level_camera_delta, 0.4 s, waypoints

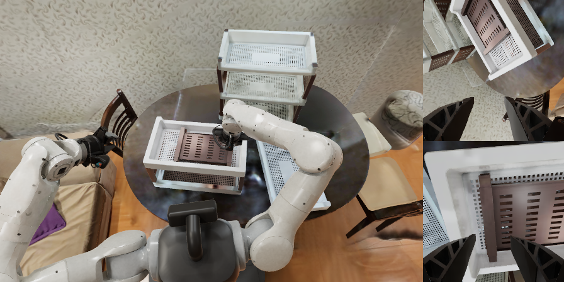R 62 910 617, -1 98 20, -98 -5 19, 41. L -358 709 487, 27 71 65, -57 67 -48, 37. Camera 1256, -2 82 57, 100 2 0

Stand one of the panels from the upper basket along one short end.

R504506512507491493499 L500500500500500500501
